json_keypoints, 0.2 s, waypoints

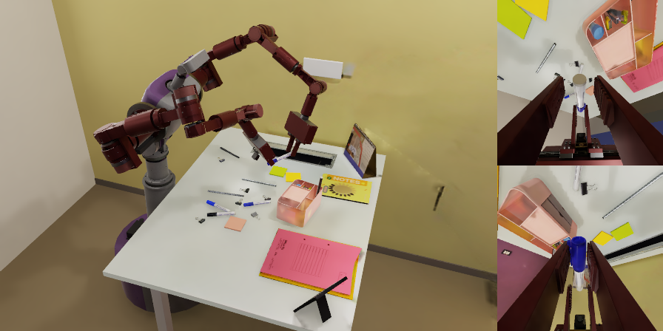R 457 46 218, 35 33 -88, -72 70 -3, 18. L 529 121 241, -22 -28 -93, 72 -69 4, 33. Camera 918 -1470 1279, -29 77 -56, 94 35 0
{"right": {"points": [415.5, 6.3, 323.6, 470.9, 32.5, 218.8, 444.0, 58.6, 217.7]}, "left": {"points": [555.8, 154.8, 353.4, 548.0, 102.9, 242.2, 509.9, 139.6, 240.4]}}

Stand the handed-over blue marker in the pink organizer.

{"right": {"points": [415.3, 6.1, 323.8, 464.3, 38.4, 218.7, 450.0, 52.3, 218.1]}, "left": {"points": [558.8, 158.9, 364.3, 551.2, 107.0, 253.2, 513.2, 143.6, 251.2]}}
